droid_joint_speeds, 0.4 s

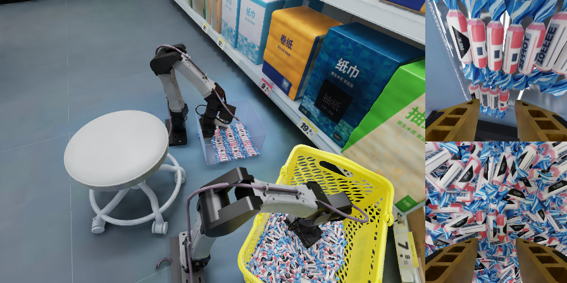R joints 1 103 75 -54 1 -19, 357 -301 90, 15 0 -99, 36 -93 5, 42. L joints -23 81 35 -58 -2 -27, 128 262 25, -20 13 -97, 5 -99 -14, 39. Camera 38 -500 821, 11 65 -75, 99 -17 0

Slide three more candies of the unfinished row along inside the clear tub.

[0.00, 0.00, 0.00, 0.00, 0.00, 0.00, 0.54, 0.00, 0.04, -0.02, 0.06, 0.00, 0.00, 0.61]
